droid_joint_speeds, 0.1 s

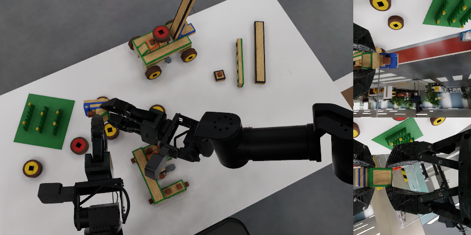R joints -54 -38 89 -93 9 11 -22, 568 34 165, 73 68 -10, 29 -18 94, 31. L joints -16 32 -52 -117 107 -38 33, 540 56 178, 90 -27 -34, 30 -18 94, 30. Camera 221 -8 1004, 28 -13 -95, -43 -90 0

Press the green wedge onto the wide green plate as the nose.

[0.00, 0.00, 0.00, 0.00, 0.01, 0.00, 0.00, 1.00, 0.06, 0.05, -0.01, -0.11, -0.06, -0.05, 0.04, 1.00]
